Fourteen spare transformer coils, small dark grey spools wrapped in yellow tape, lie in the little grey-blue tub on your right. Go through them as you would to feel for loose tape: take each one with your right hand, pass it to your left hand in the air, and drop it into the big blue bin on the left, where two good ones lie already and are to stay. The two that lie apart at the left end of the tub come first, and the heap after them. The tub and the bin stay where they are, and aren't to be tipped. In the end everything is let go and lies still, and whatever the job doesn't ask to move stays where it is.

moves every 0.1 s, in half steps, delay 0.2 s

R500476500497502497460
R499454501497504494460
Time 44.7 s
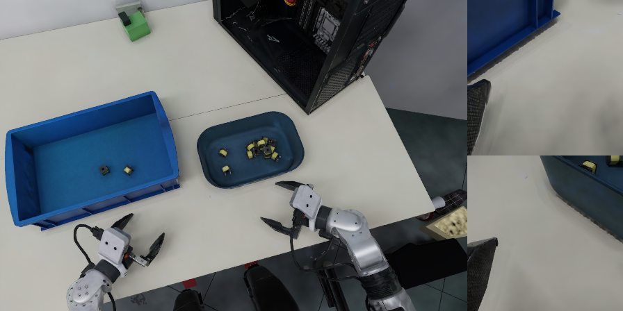C569 R521681292417541537542503591082e574659231 L454685278543542580588498453082e445662197

R486418518489514483467
R474398534484524474487
R454442553473528465500
R445506564466532460500
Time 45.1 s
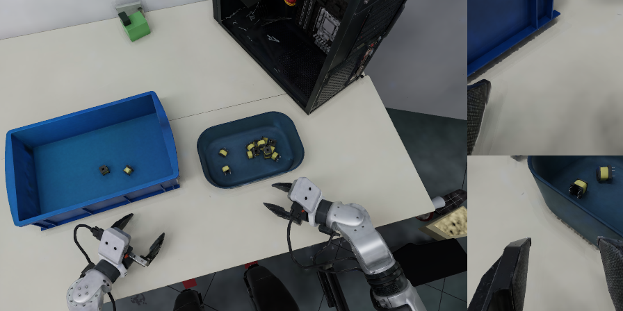C569 R519670296421546541546501589038e574657237 L454685278543542580588498453082e445662197

R443568574466530460500
R446596574468526462500
R459598573477522466500e433478551
R464590568484520471500e442476540
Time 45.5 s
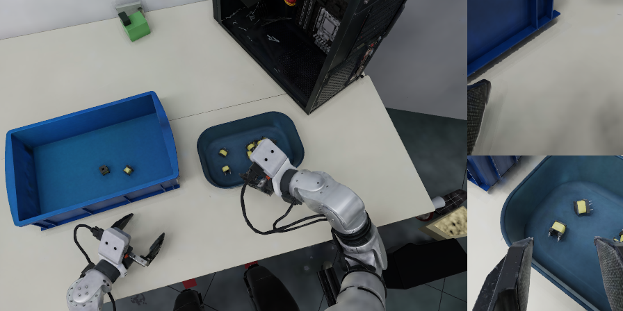C569 R506667308437565543559504580036e559654262 L454685278543542580588498453082e445662197

R475568547491514481500
R480550526495508488500
R496522520500506492500
R497502514504502496500
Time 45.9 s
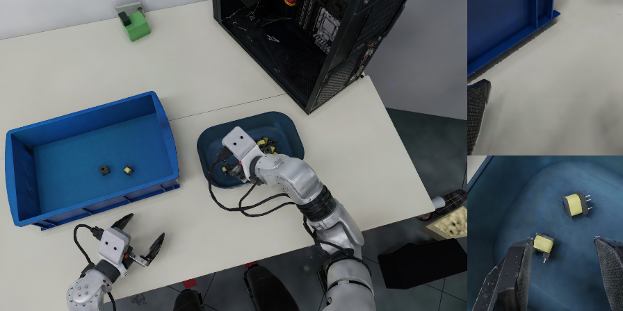C569 R500682317452578541567503574036e549651269 L454685278543542580588498453082e445662197

R498492510
R497490508
R498490507
R500490508
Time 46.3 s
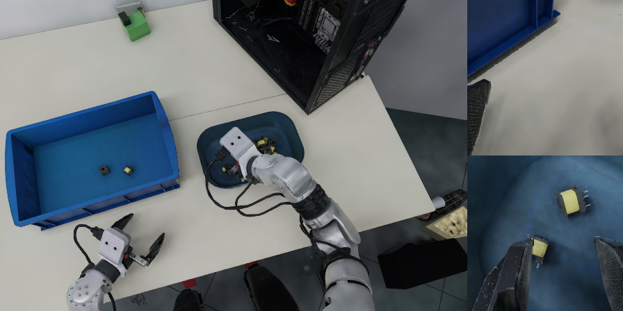C569 R499685318454579541569502573036e548652269 L454685278543542580588498453082e445662197

R498492507
R498494504
R500496503
hold
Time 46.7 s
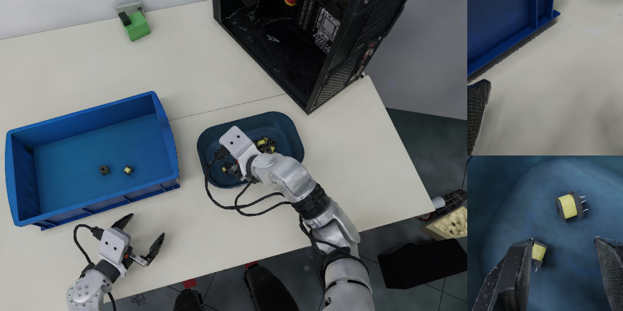C569 R499684319454578542568501573036e547651269 L454685278543542580588498453082e445662197

hold
hold
hold
R501502510497490497500
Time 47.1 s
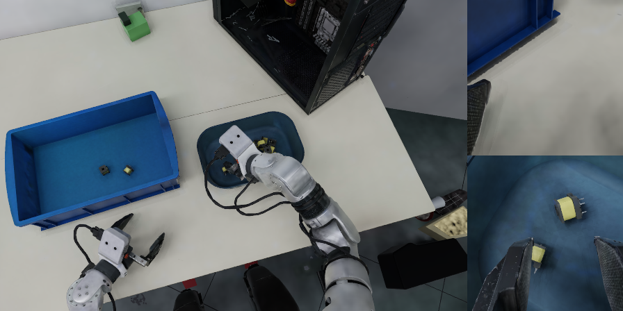C569 R499684319454578542568500573036e547651269 L454685278543542580588498453082e445662197

R501506518495478494500
R502512520493472493500
R501518513492474494500
R500520508494484497500
R495520507497494497500
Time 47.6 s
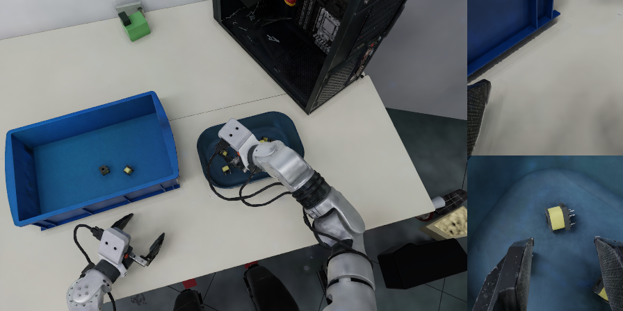C569 R499683323452580536560500580036e547645273 L454685278543542580588498453082e445662197

R491518505
R488514505
R490514507
R493514507
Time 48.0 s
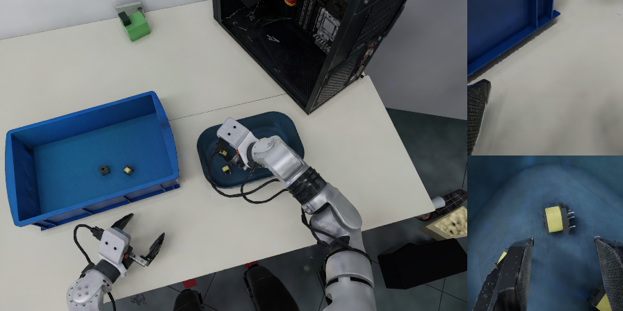C569 R499686324452582532556500583036e546644274 L454685278543542580588498453082e445662197

R486520508
R481524509
R483520511
R490514509
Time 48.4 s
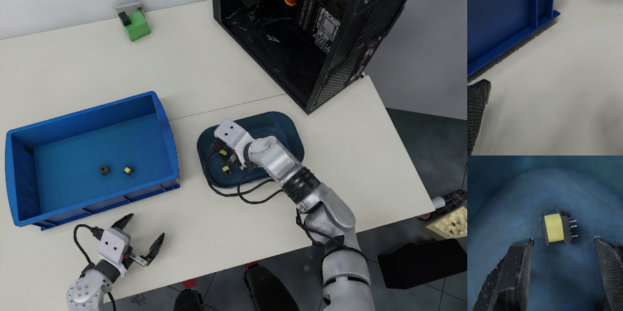C569 R496690325452582532556500583036e543644274 L454685278543542580588498453082e445662197

R493508507
R494504503
R496502501
R494500500
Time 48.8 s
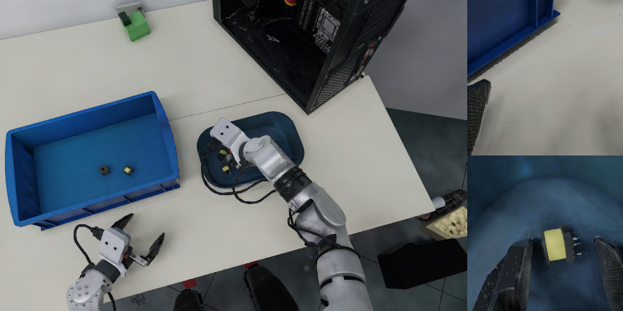C569 R495692327452582533557500582036e539644274 L454685278543542580588498453082e445662197

R496500498
R496500498
R496500498
hold
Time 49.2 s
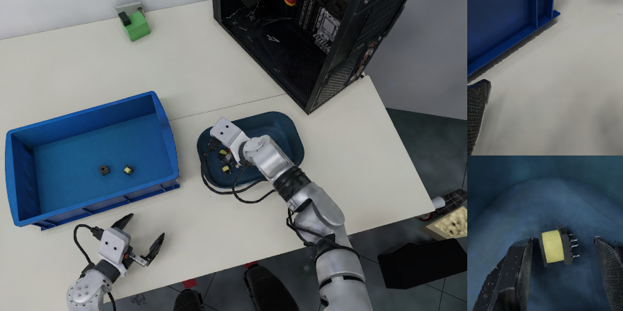C569 R495692327452582533557500582036e539643274 L454685278543542580588498453082e445662197

R497500500500498500464
R499500499500498500464
R499500499500500500479
R500500500500500500485
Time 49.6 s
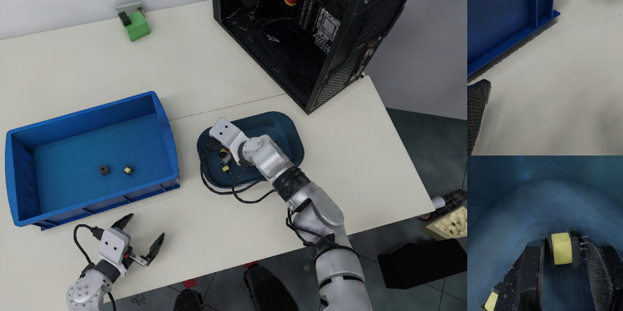C569 R494692327452582532556500583018e538643274 L454685278543542580588498453082e445662197

R503502500500500500485
R503502500499500501485
hold
hold
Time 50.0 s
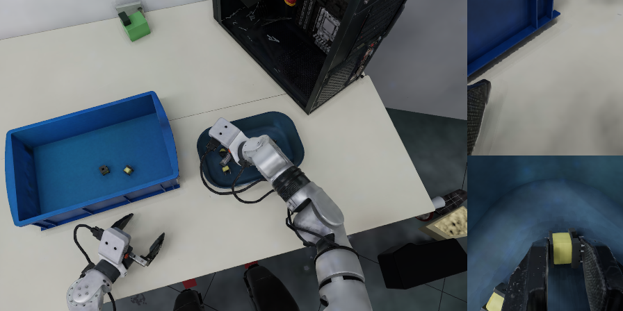C569 R494692327452581532556500583016e538643274 L454685278543542580588498453082e445662197

hold
hold
R503486497503498500490 L503476503493504493460
R507470496506494500490 L506452503487508482460
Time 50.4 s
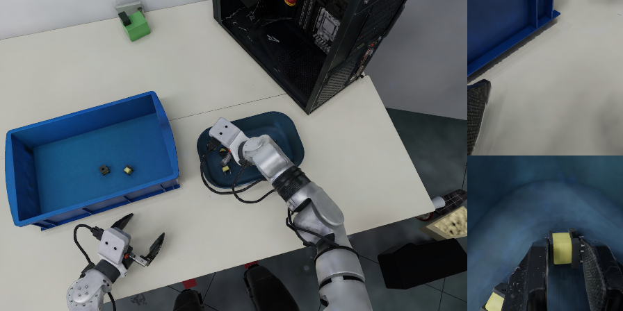C569 R494692327451581532556501583016e539643274 L454685278543542580588498453082e444662198

R510440488515480502490 L526430522471516462465
R509420481522466504490 L545426540457520444484
R494416467538444506490 L568434557450522437494
R483424458546430506490 L581452562446522438500
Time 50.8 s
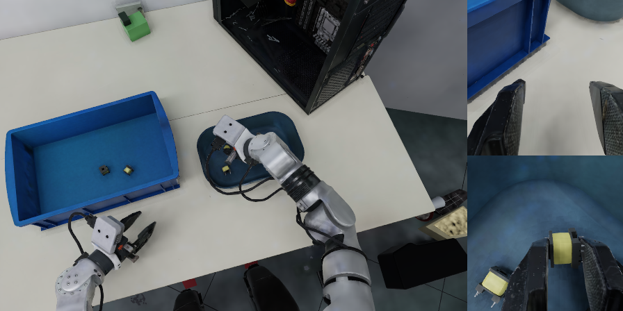C569 R497685327450579535550494586016e545642274 L456675282554543573584483448036e440660205

R475432449553422508490 L588456569451520447500
R472430449558420510490 L590466569454520453500
R470436446552426509490 L584476565461516463500
R471438448549434509490 L577484560466512469500
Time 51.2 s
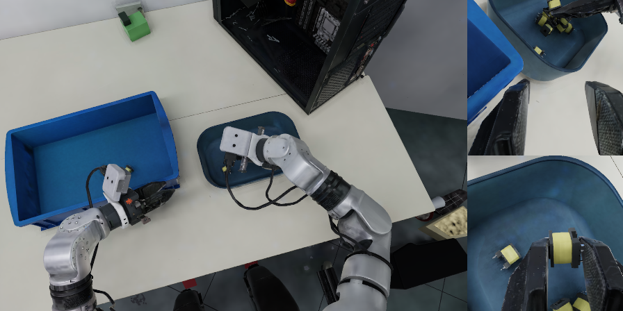C569 R497674321437570532520475595016e557640272 L468664294574538556567448447033e438655228

R475452461536452507490 L559494544477508478500
R477464472527466505490 L543502532485504487500
R486478488514484503490 L521500516495502494500
R494486497507494502490 L510492507
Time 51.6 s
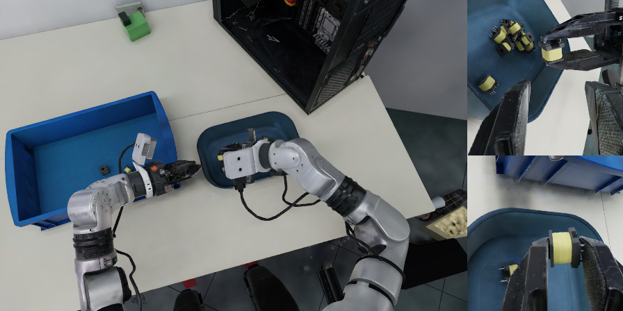C569 R493665312422559521483448584016e563639269 L484660305586530542548425456033e446648246

R497488503 L504488504
R500490506 L504486504
R501490507 L504486504
R503492506 L506486503
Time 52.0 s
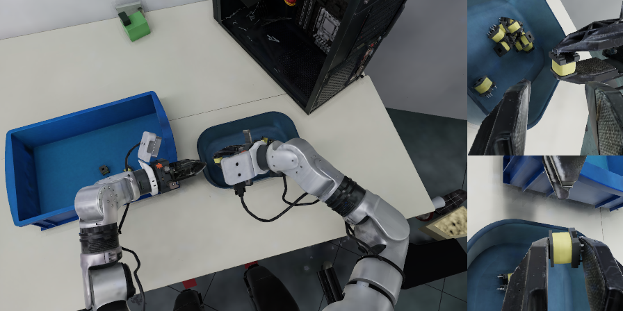C569 R491663310421559519478445580016e563639270 L485662307586530541547423458033e448647247

R501492507 L504490502
R501492504 L503494500
R500496503 L503494500
L503496500
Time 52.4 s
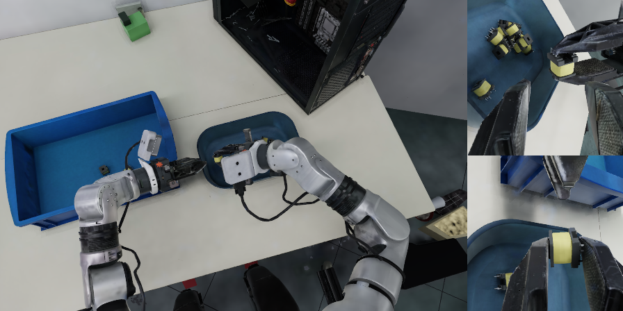C569 R491663310421558519478444580016e563639270 L485661307586530541547423457033e448647248

hold
hold
hold
L522506507
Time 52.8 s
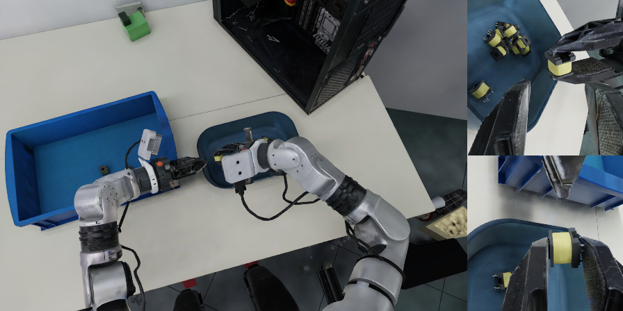C569 R491662311421558520479444580016e563639270 L485660307586529541547423456033e449647248

L546510515
L547512519
L532510520
L515510516
L512508510
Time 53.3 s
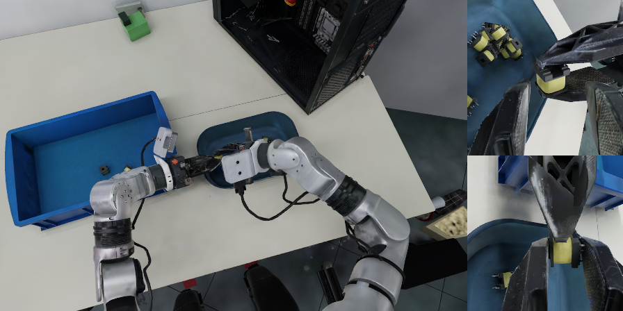C569 R491662311421558520479444580016e563639270 L493661309587529540546423455033e452648250

L504506507
L503506503
L500506503499498501467
L501504501499500501467
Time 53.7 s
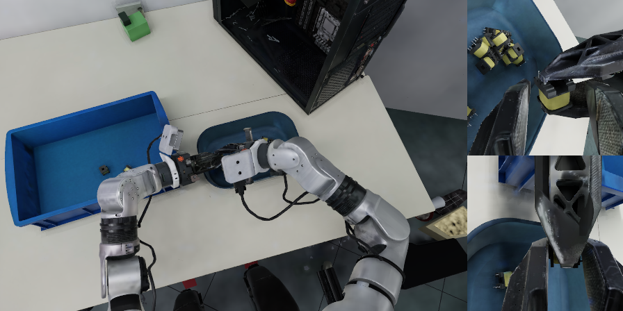C569 R492663311421558520479444580016e563639270 L495662310587529541546423456033e454648251

L500504500499500501481
L501502499499500499486
L501502499500500500486
L501502499500500500486
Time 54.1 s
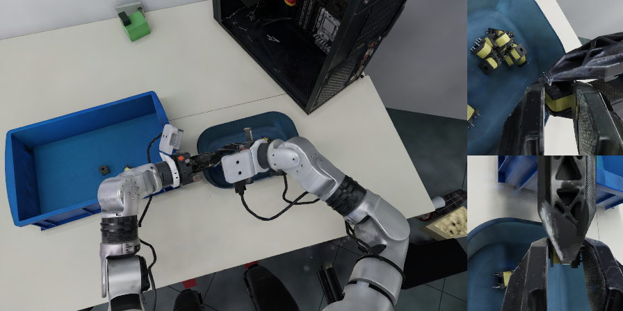C569 R492662311421558520479444580016e563639270 L495662311586530541547424456014e454648251

R500500500501500501514
R500500500501500501513
R510494496497504500510 L493500495
R523494495493508498500 L478496493500498503490
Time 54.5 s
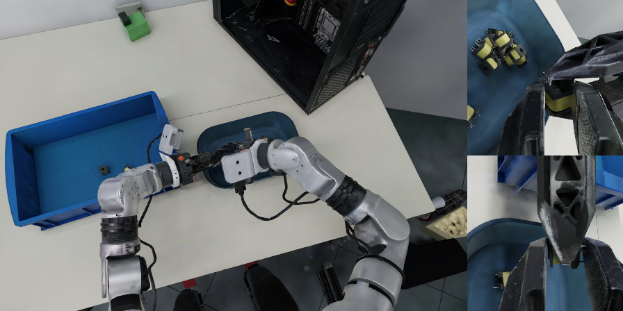C569 R491662311421557520479443580022e563638270 L495662311586529541547423456014e454648251

R536494494476524498500 L449492492499496514490
R543496493465538497500 L422488492500494521490
R540512496446558495500 L389490506500490541490
R533528497437570493500 L376496516499488555490
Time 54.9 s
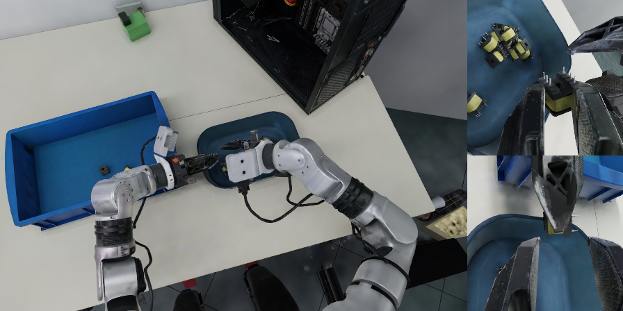C569 R495660310423559523485448584028e565637269 L490662309585533542551425457014e452646250

R527544500430576491507 L364512527497480571490
R524552500428578490507 L363526531495476580490
R523556498427578488500 L380538532499476588490
R528558501427578485500 L393552528497474592490
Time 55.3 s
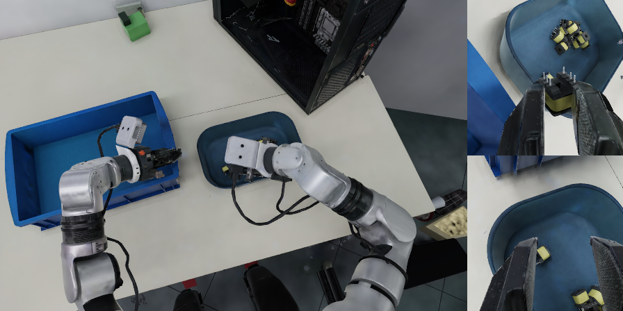C569 R498663311434570529521480596032e562637270 L470660312566559548575447461014e446636251

R528560498433572489500 L421568518498478578490
R528560498438564489500 L449576512499484561490
R520552492452546492500 L466560507503490538490
R507542490466530496500 L476540506503492524490
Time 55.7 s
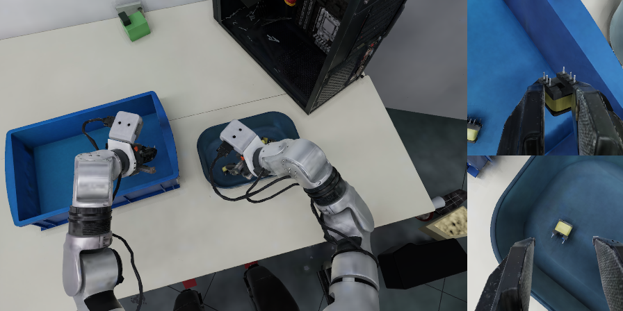C569 R501673312451584525562513578034e550641274 L456671316526582551595487472014e447634252

R505526490482514498500 L481514506505494514519
R502512493492504497500 L487502507504496507519
R502506493e511490503 L486496505504498504515
R500504492e513490502 L487498504
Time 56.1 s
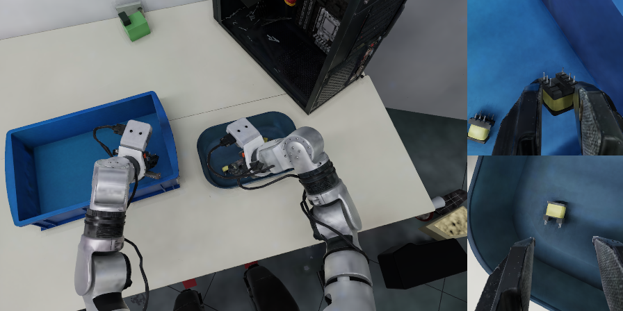C569 R503679313458589519576523561034e546641275 L454679316515584552597499475024e449639252

R499504493 L487498504
R496504490 L486498502501496504500
R502502496 L487498501
L492498500
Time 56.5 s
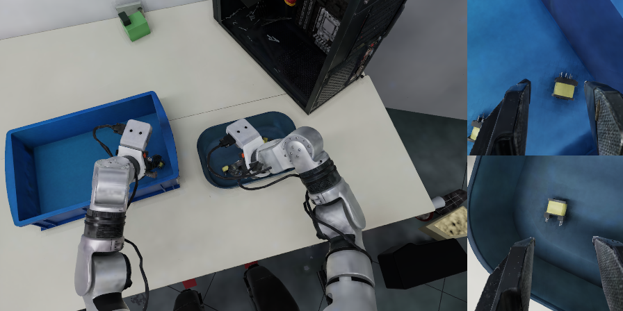C569 R503679312458589518576523561034e547640275 L454678317514584553597500474032e449639252

L496498501
hold
hold
hold
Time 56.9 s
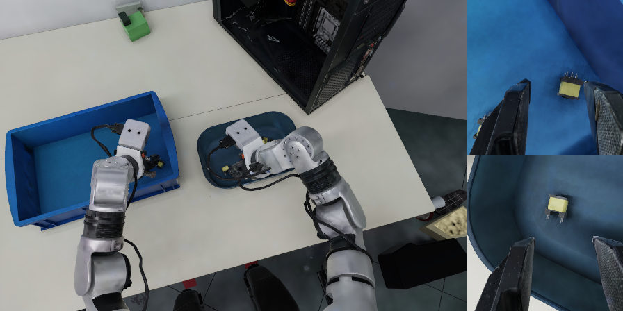C569 R503679311459589517575523562034e547640275 L453678317513584553597501476032e449639252

hold
R493508504503498492500
R484518504505492482500
R483524505508492476500
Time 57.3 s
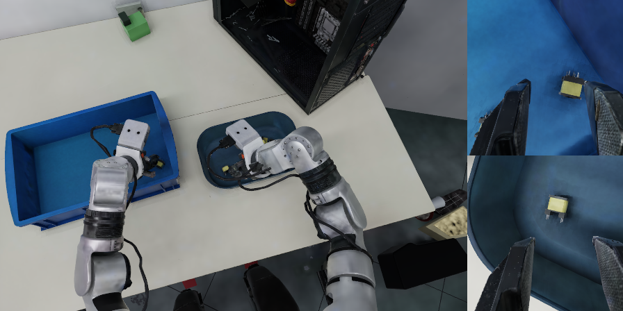C569 R502679311459590517575523562034e546640275 L452678317513584553597501476032e449639252

R490526504508492476500
R493538507505496485500e483488505
R490546512503498492500e486490502
R487550509
